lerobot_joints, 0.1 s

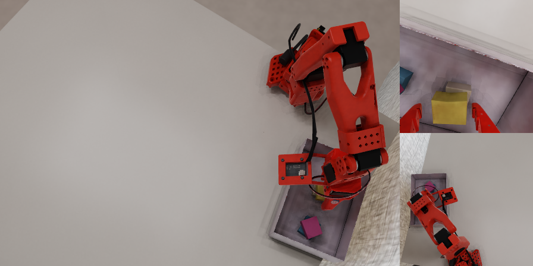R joints -55 9 22 62 -17, 114 155 33, 5 -6 -100, -82 -58 -1, 42. Camera 358 96 766, -23 -20 -95, -66 75 0
{"j1.pos": -55.5, "j2.pos": 8.6, "j3.pos": 22.0, "j4.pos": 62.3, "j5.pos": -17.2, "grip.pos": 36}

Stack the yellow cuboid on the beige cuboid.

{"j1.pos": -54.7, "j2.pos": -0.3, "j3.pos": 18.2, "j4.pos": 74.5, "j5.pos": -17.3, "grip.pos": 42}
